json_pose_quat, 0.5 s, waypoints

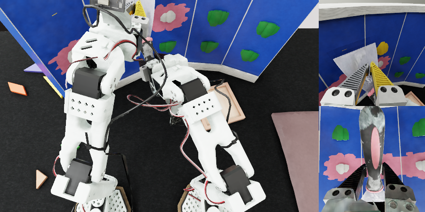R 252 15 217, 75 36 -55, -42 91 2, 20. L 263 18 324, 94 -29 -19, -30 -95 -2, 0. Camera -12 3 573, 42 -3 -91, -1 -100 2
{"right": {"position": [0.252, 0.015, 0.217], "rotation": [0.461, -0.186, 0.860, 0.111], "gripper": 0.020}, "left": {"position": [0.263, 0.018, 0.324], "rotation": [0.092, 0.763, -0.124, 0.628], "gripper": 0.000}}

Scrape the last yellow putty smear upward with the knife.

{"right": {"position": [0.263, -0.019, 0.180], "rotation": [0.459, -0.136, 0.874, 0.083], "gripper": 0.000}, "left": {"position": [0.276, -0.018, 0.286], "rotation": [0.114, 0.787, -0.167, 0.583]}}
